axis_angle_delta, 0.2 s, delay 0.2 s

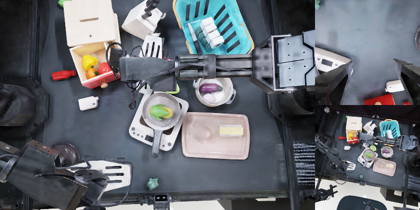R 100 -21 101, 33 -36 -87, -87 24 -43, 37. L -182 146 131, 1 0 -100, -1 100 0, 59. Camera -97 5 699, 13 0 -99, -4 -100 0

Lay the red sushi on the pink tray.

right position: -0.2 0.3 0.5; rotation: 0.94 0.17 0.30 0.9; gripper: 0.0
left position: 0.0 0.0 0.0; gripper: 6.0
